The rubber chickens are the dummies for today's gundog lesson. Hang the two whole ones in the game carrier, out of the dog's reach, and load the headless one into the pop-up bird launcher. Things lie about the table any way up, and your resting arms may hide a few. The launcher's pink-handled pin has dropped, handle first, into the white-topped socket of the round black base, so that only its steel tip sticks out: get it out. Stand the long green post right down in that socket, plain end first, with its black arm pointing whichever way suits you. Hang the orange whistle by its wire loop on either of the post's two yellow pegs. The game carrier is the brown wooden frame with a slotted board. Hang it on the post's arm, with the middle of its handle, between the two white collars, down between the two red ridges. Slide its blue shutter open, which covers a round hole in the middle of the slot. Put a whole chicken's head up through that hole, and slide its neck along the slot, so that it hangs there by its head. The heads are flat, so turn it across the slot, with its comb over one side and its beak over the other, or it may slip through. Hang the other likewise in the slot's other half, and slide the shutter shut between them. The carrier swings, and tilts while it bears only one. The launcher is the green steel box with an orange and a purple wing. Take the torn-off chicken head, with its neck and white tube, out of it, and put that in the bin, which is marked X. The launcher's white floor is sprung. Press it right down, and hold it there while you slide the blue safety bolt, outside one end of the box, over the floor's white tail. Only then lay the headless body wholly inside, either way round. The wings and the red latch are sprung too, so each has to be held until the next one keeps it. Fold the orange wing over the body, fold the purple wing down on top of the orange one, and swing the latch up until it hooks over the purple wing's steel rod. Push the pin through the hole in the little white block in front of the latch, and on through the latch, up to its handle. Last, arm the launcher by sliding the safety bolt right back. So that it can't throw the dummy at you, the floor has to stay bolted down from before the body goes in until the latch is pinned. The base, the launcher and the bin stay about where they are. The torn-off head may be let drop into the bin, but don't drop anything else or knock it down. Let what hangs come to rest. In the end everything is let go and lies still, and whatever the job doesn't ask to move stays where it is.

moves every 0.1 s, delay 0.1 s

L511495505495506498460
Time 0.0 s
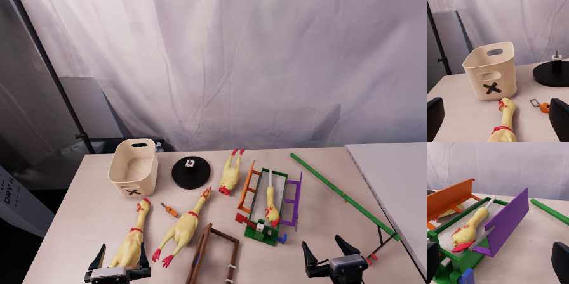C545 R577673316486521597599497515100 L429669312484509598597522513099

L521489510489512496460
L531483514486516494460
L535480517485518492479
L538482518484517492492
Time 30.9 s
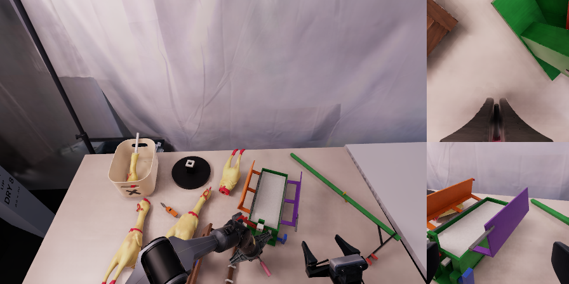C545 R577673316486521597599497515100 L533716319536593504584466543005

L497511499
L497511499
L497511499
L497511499
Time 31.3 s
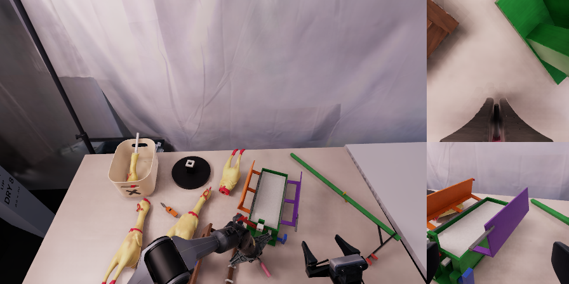C545 R577673316486521597599497515100 L534718319536593504584466543005

L497508498
L497506498
L497505498500501500520
L496504499500501500520
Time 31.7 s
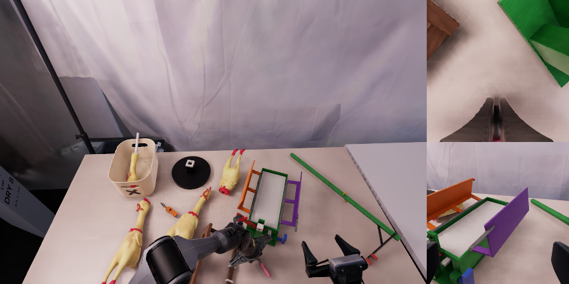C545 R577673316486521597599497515100 L534720319536593504583466543008

L496504499500501501514
L496504499
L497503500
L497503500
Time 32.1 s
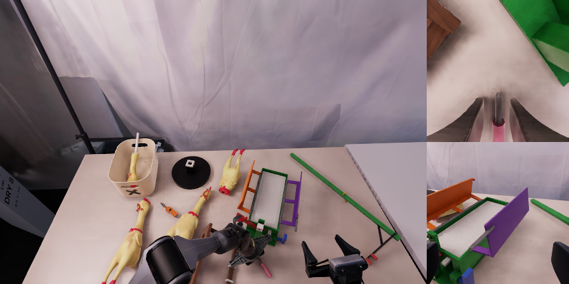C545 R577673316486521597599497515100 L534720318536593503584466543024

L498502501
hold
hold
hold
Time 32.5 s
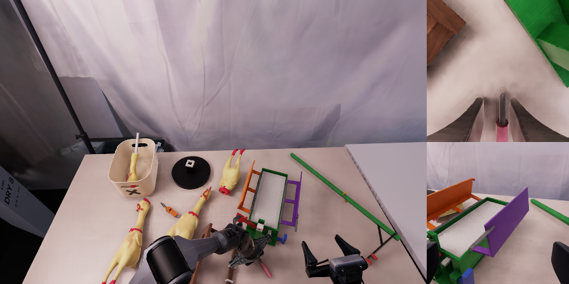C545 R577673316486521597599497515100 L533721318535593503584467543024

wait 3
R510498506499506501460 L495486500501501500500
R519497512498511502460 L489472500
R523494514498513503460 L487465499501502500500
R528490519499516503460 L488464502503506501475
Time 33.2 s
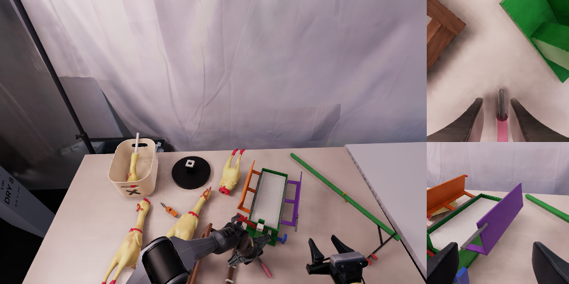C545 R581675318494525597600499507052 L531715318536593504585466540024

R533488524500517503460 L490467504506511502476
R529488522501515502466 L493473504506511502490
R525495526501512502482 L497473507507513501500
R523504530498509503500 L498474509508513501500
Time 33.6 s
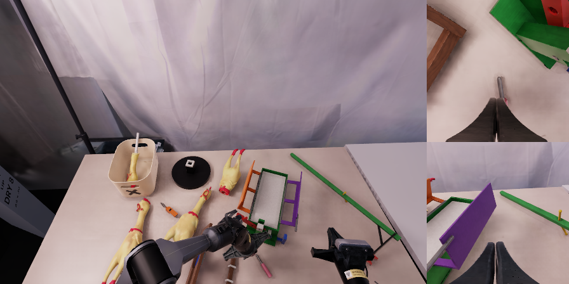C545 R589674325509529595600501491000 L528707319534594505590466528000

R523508532498508504500 L498475510509514501500
R516510527498503505500 L499474513510515501500
R505510518498498506500 L500480509507510500500
R496520515495492508500 L500479511508511500500
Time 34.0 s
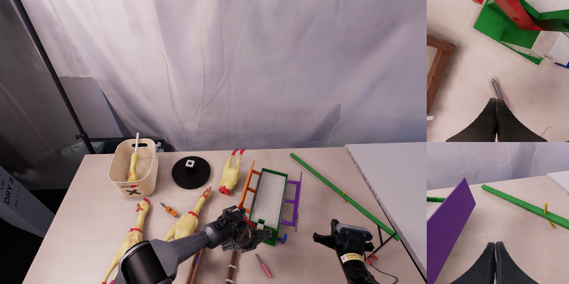C545 R595679334514535593598505483000 L528701322533594509594466510000

R495520513494492507500 L500481509507509500500
R490524510493490510500 L501477514509513501500
R486528507491488512500 L502474518512516501500
R482531503490487515500 L504474522514519501500
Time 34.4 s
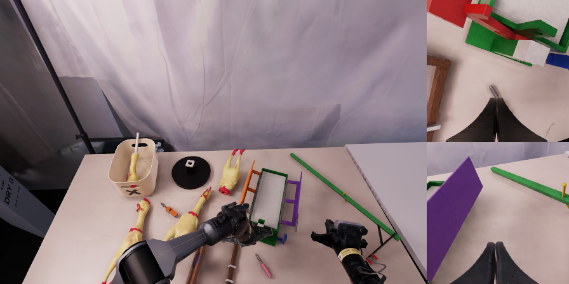C545 R594689336502546589599513491000 L528697326533594513594468494000

R479530499490486516500 L505476523515520501500
R477527496490487516500 L508478525515520501500
R476524493491487516500 L509482525515520502500
R475520491491487517500 L512487526514520502500
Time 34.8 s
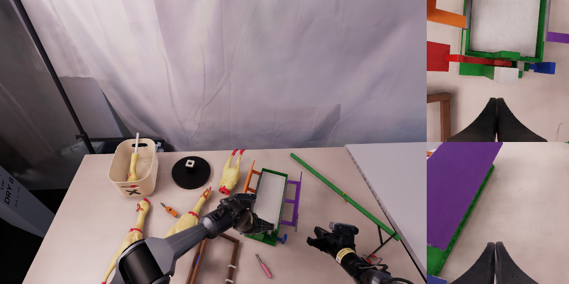C545 R587701334480557579595531501000 L531690335535591521590472467000

R474518489492486517500 L513490526514519503500
R473514487492486518500 L515492527515519503500
R473511485493486518500 L516493527515519503500
R473507484494486518500 L517494527516519502500
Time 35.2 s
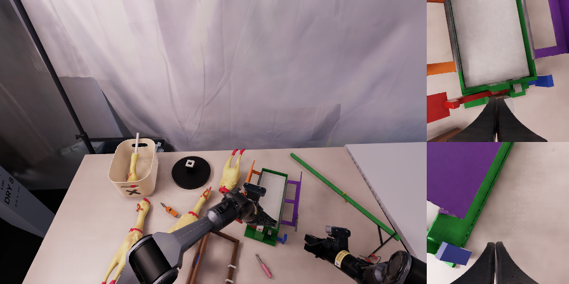C545 R578706330458560568587549510000 L535689343537589526581483444000

R473505483494486518500 L519494528516519502500
R482502488497491512500 L521495528516519502500
R491500494499496507500 L521496527516519502500
R497498499500499503500 L521497526517518503500
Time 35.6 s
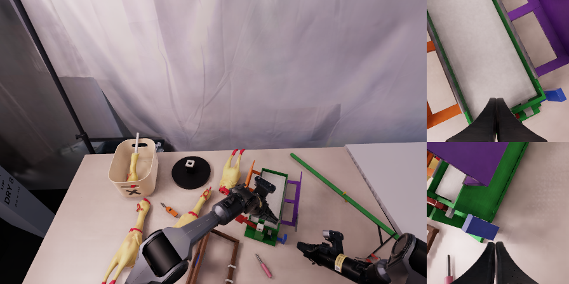C545 R572708325443557559577561516000 L541689351540586532566497425000

R499498500 L521498526517518503500
R499498501 L520498525517518504500
R499498501 L520498523517518504500
L518498523517517505500
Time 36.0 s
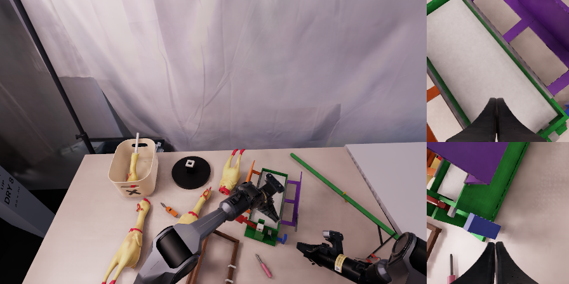C545 R572708325442556559577562516000 L547691358542583537551512415000

L518498522517517505500
L517499521517517505500
L516499520517517505500
L512497514512512503500
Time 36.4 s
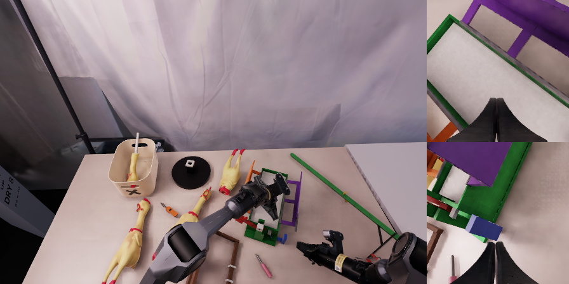C545 R572708325442556560576562516000 L552694366544579543528533410000

L510496513511510503500
L509495513510509503500
L508495513510509503500
L506494510507507501500
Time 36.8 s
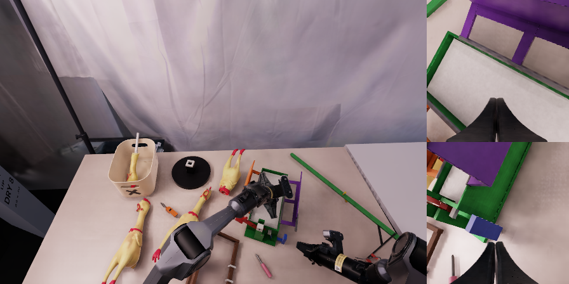C545 R572708325442556559576563516000 L555695369544577545514544411000

L505495509506506501500
L505494510507505501500
L505494511508506501500
L505495511508506501500
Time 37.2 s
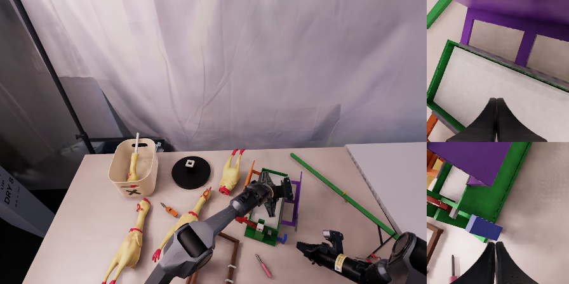C545 R572708325442556559576563516000 L556696371545576546506549413000

L505494510507506501500
L503493508505503500500
L502492506
L501491504
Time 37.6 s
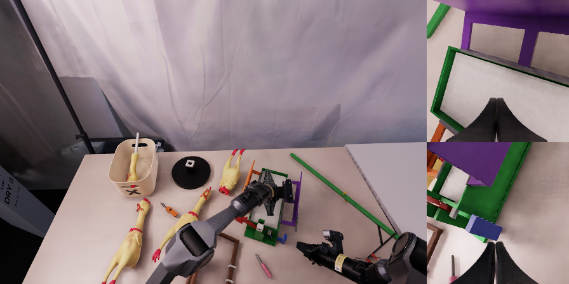C545 R572708325442556559576563516000 L557697373545575548499554416000

L501491504
L502491504
L501492504
L501493503
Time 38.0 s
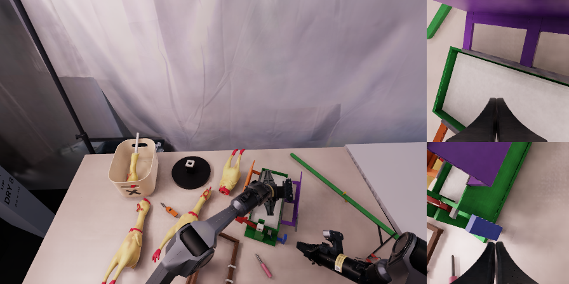C545 R572708325442556559576563516000 L557696373546574549499555417000

L500495502
L501496501
L501497500
L501498500
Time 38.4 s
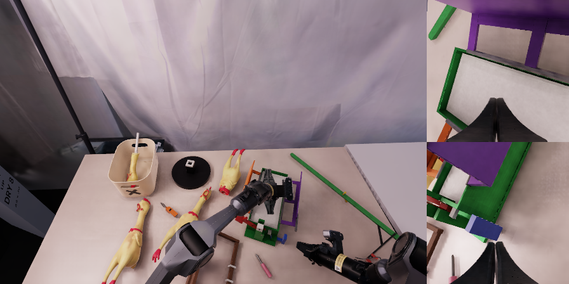C545 R572708325442556559576563516000 L557695374546574549500556417000

L500499499
hold
R497502503 L501513498
R494504506 L502526497
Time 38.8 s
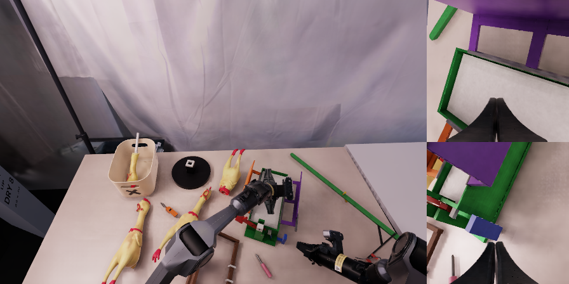C545 R572708325442556559576563516000 L557695374547573549501556417000

R491505509501499500500 L502535496
R491505510 L502539496
R491505510502500499500 L502538496
R491505511 L502536496
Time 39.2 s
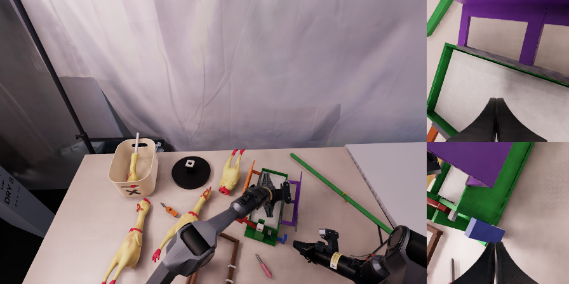C545 R569710328441555559576563516000 L557704375547573550502556417000

R494503508 L501525495
R494503507 L501522496
R494503506502500499500 L500525495498501502500
R493503506 L499530494497501503500
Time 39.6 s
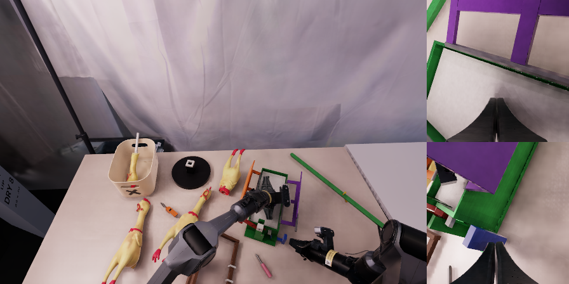C545 R567711330441555559576563517000 L558707375549571552503558418000

R496502505 L498529493497501504500
R498501503 L496531492496501505500
L496533492496501505500
L496534492496501505500
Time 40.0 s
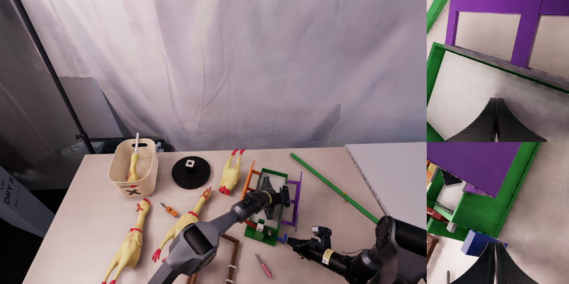C545 R566712331442555560576563517000 L559709376549570552503558419000

L496535492496501505500
L495536491496501505500
L495534491496501505500
L494532491496501505500
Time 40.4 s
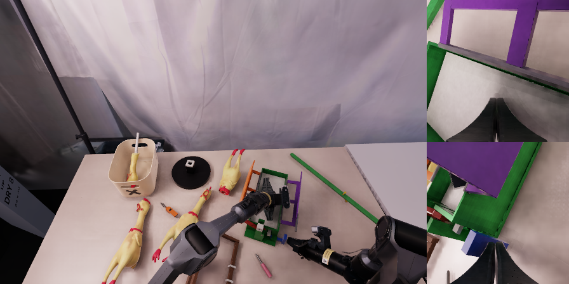C545 R566712331442555560576562517000 L559711376550569552503558419000

L494531491496501506500
L494530490496501506500
L494529490495501506500
L494529490495501506500
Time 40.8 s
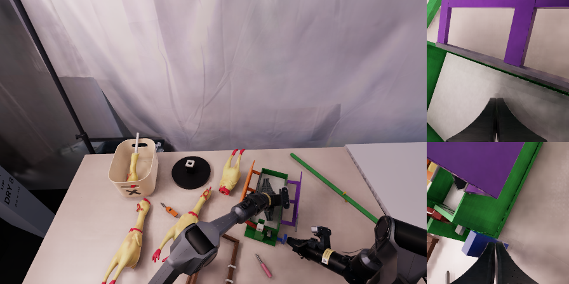C545 R566712331442555560576562518000 L559712376550569552503559419000

L494526491496501506500
L494522491496500505500
L495517493496500504500
L497511495497500502500
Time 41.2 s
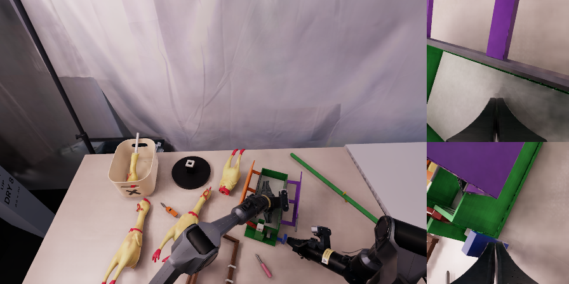C545 R566712331442555560576562518000 L559715375549571551501557418000

L498507497
L498504498
L499502498
hold
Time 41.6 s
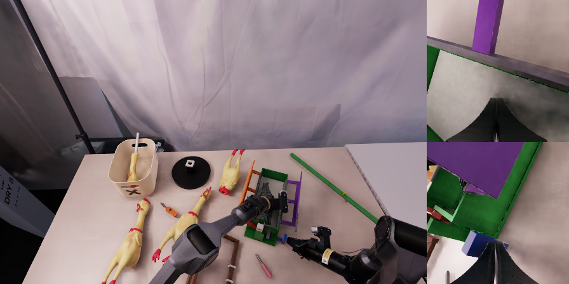C545 R566712331442555560576562518000 L558718374548573549501556417000

hold
hold
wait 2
R496500501
R493500502
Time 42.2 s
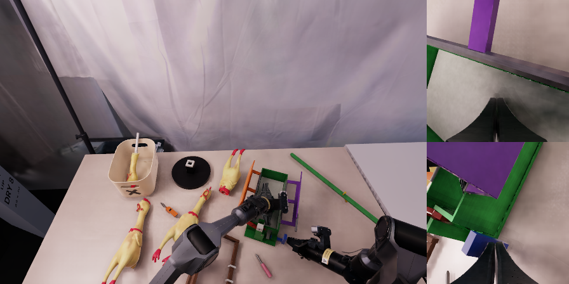C545 R565712331442555560576562518000 L558718374548573549501556417000

R492499503
R491499503
R494499502
R494499502
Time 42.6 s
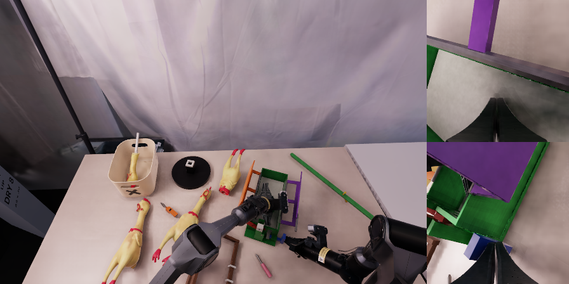C545 R563712332442555560577561518000 L558718374548573549501556417000

R493499502
R493498501
R493498502
R493498502
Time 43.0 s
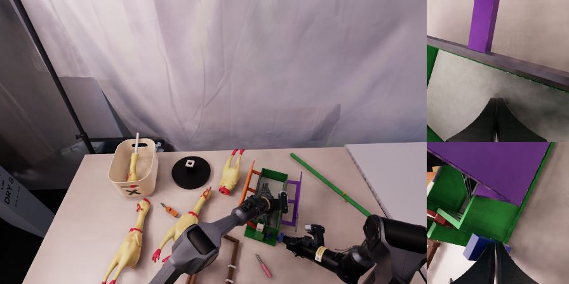C545 R561712333442555560577561518000 L558718374548573549501556417000

R494498502
R496497501
R495497500
R495496499
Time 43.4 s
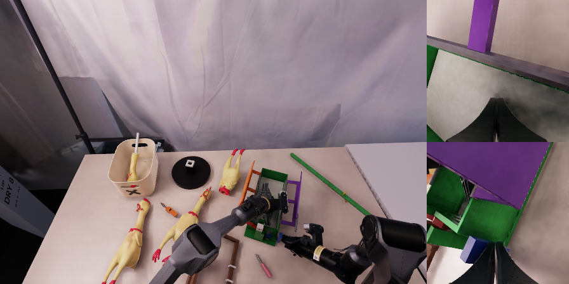C545 R561713334444556561577561515000 L558718374547573549501556417000

R495496499
R495496499501498502500
R495496499501498502500
R496496499
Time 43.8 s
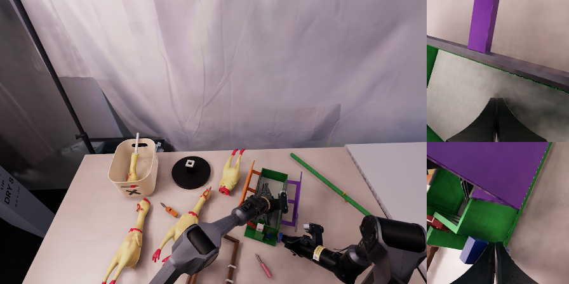C545 R561713334444556561577561515000 L558718374547573549501556417000

R496497499
R496497499
R496497499502498501500
R496497499502498501500
R496497499
R496497499
R496497499
R496497499
R496497499
R504495495 L499485500
R511494491 L499470500
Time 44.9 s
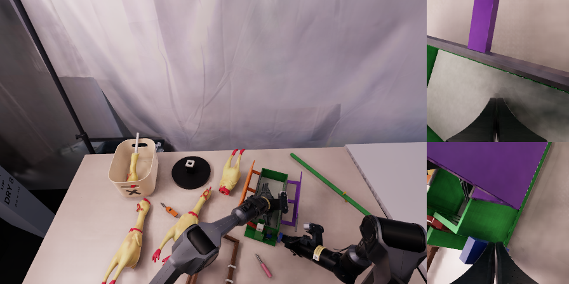C545 R561712334443556560577562515000 L558718374547573549500555417000

R514494489 L499464501
R523493485499501499500 L502451503
R530491482497503497500 L506437507504500495500
R529493481496503497500 L509431510506500493500
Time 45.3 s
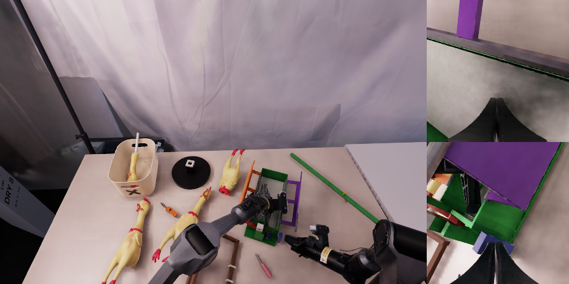C545 R565706331439551561575562523000 L555715370541580543496549413000

R532500495494505493500 L510428513506499490536
R536505510494507489500 L508430515505497488536
R543506523494511487500 L507433515504496487524
R543500530496513488500 L502438520502494484505
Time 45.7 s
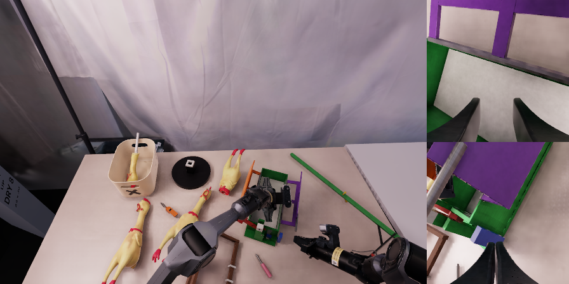C545 R573704332444556561579558519000 L556704370543579543499548412035

R539495532497513491500 L499441523500492482500
R535492533498513493500 L497445525499491480500
R532488534499512495500 L493446527500491480500
R529484535500512496500 L491446528500490480500
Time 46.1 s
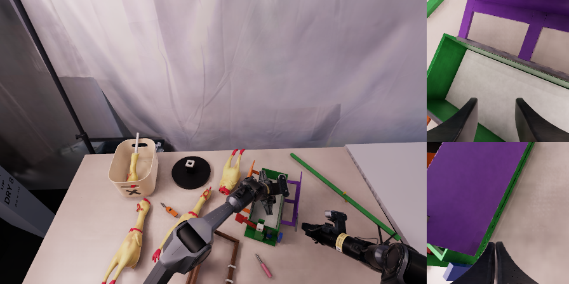C545 R580701341452559565584553513000 L554698373548577541510541410035

R528482535501512496500 L489447529501490481500
R528481535502511495500 L486449530501489481500
R529480535502511494500 L483450531501489482500
R529479535503511494500 L481450532501488482500
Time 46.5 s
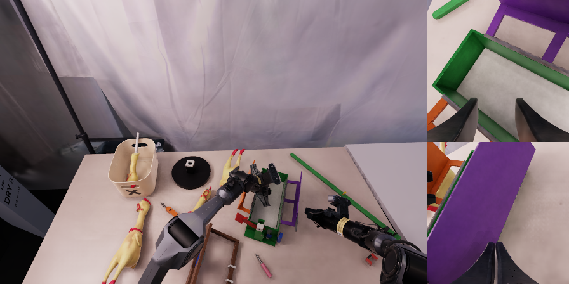C545 R585693354459558570586550509000 L548692379555573540527530408035

R527477534503511492500 L478451533502487482500
R525475533504511490500 L477452533502487483500
R524474533504511489500 L476453532502487483500
R522484523502510492500 L473454535502485482500
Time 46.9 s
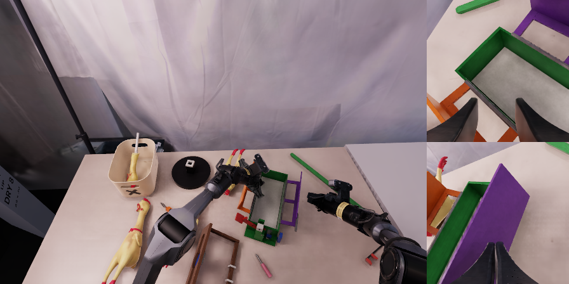C545 R587684365466557575590543508000 L541687385559569542541519411035

R520493512501509495500 L470455537501483480500
R519500505500508497500 L469459540501481479500
R518501503500507497500 L469463540501479480500
R518501503500507497500 L470470539502478481500
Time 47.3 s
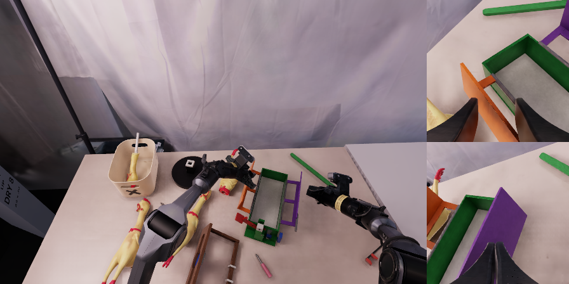C545 R588682368469557576591541507000 L531685392562563547558503419035

R518501503500507497500 L472477538501478482500
R514500502500506498500 L473486537501477484500
R510499502500504499500 L474492535501478487500
R506499501 L478494530502482491500
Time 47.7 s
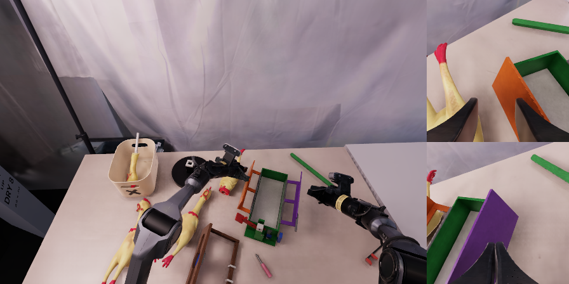C545 R591683368473558577592538503000 L524688399560557556574488434035

R504498501 L481496525503485494500
R502499500 L483494522504487495500
L484491521505488496500
L485489520505490497500
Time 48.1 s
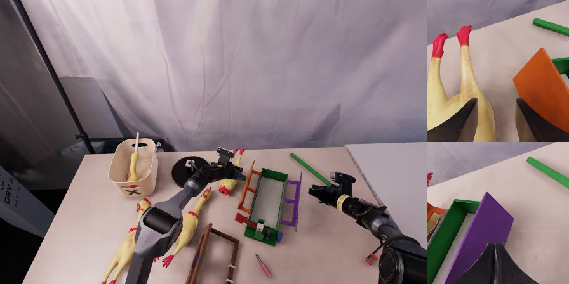C545 R592682368474558578592538502000 L521695401556558560580482443035

L486487520505491497500
L487485519506491498500
L487484518506492498500
L488484518506492498500
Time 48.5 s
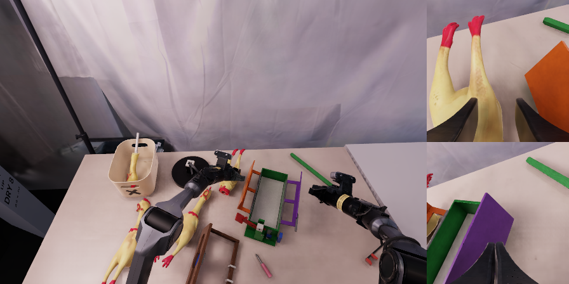C545 R592682368474557578592539502000 L519699402553558561583480447035

L488484518506493498500
L488483518506493499500
L489481517506494499500
L490478516507494499500
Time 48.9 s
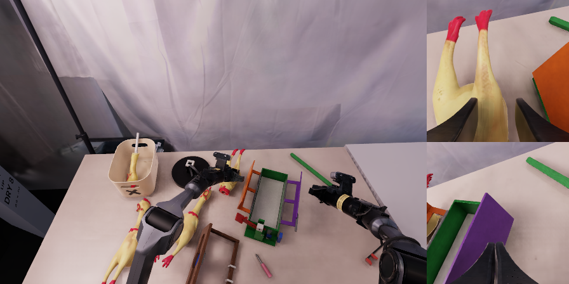C545 R592682368474557578592539502000 L518701403552559562584478450035

L490477516507495499500
L491476516507495499500
L492476515507495499500
L493477514506496499500
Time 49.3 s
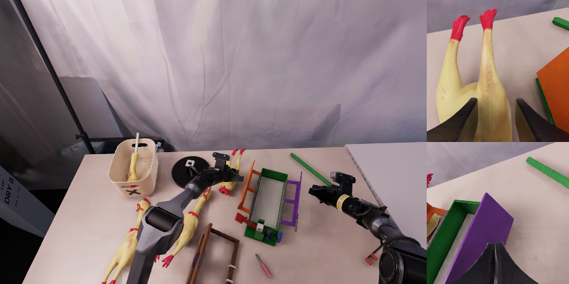C545 R592682368474557578592539502000 L517700404551558564585479452035

L496480510505498499500
L498485506504499499500
L500492502
L501498500
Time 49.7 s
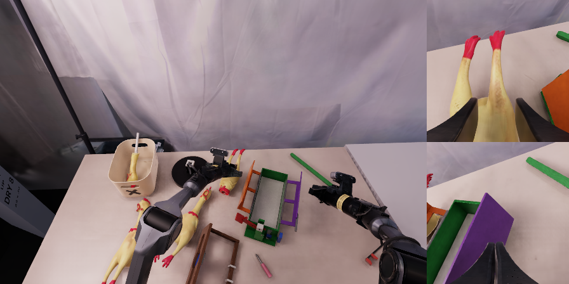C545 R592682368474557578592539502000 L515695407549554568586481453035

hold
hold
hold
L501501499
